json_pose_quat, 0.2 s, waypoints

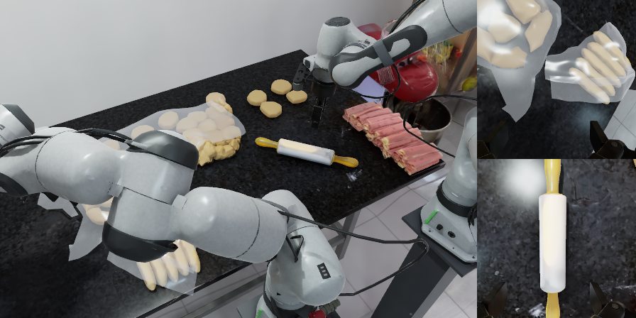R 444 -111 192, 2 1 -100, 67 -74 1, 88. L 463 701 229, -20 -30 -93, -78 -54 33, 88. Camera -327 629 1057, 61 -34 -72, -49 -87 0
{"right": {"position": [0.444, -0.111, 0.192], "rotation": [0.001, -0.934, -0.358, -0.010], "gripper": 0.088}, "left": {"position": [0.463, 0.701, 0.229], "rotation": [0.179, 0.876, -0.447, -0.021], "gripper": 0.088}}

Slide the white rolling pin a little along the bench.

{"right": {"position": [0.435, -0.116, 0.193], "rotation": [-0.001, -0.936, -0.351, -0.010]}}
